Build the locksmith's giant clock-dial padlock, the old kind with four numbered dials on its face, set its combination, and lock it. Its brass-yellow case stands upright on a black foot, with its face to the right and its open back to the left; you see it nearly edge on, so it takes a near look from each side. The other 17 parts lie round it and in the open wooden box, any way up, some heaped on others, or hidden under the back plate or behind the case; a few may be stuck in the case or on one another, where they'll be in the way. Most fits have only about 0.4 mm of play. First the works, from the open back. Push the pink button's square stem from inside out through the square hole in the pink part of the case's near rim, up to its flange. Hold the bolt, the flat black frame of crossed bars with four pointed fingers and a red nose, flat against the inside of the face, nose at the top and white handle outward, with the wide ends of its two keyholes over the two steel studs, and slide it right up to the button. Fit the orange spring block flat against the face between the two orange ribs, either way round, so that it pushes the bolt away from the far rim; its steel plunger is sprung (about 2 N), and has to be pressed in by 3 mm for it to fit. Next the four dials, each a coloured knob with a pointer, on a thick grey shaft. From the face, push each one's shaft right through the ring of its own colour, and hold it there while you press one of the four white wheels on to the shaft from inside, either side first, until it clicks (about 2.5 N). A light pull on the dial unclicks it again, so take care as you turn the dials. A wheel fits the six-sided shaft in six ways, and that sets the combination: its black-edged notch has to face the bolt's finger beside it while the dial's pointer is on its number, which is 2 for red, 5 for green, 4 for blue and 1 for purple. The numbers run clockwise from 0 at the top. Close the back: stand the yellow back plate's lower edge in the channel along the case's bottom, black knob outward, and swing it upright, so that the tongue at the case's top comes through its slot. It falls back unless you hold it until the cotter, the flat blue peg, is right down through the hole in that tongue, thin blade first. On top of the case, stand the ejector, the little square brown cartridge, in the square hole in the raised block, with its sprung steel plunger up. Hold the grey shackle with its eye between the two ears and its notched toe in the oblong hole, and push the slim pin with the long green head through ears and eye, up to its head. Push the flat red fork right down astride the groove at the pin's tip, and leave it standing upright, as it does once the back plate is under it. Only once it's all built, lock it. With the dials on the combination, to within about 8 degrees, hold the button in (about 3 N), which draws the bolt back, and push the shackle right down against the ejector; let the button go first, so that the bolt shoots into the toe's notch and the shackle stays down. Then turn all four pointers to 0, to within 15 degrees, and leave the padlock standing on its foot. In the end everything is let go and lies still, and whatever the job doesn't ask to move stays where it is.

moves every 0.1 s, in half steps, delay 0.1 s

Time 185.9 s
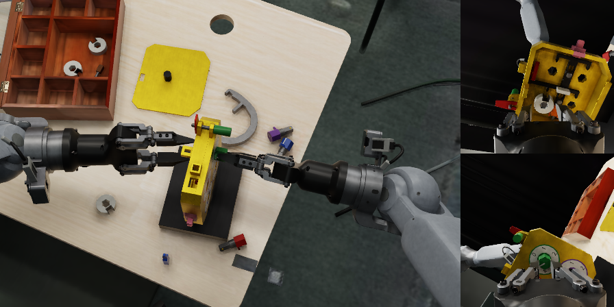C567 R497725341403499523510589546018e596687247 L488724343600508504493596472040e380649290

hold
L498500500500500500483
L498500500500500500483
L500500498500500500488
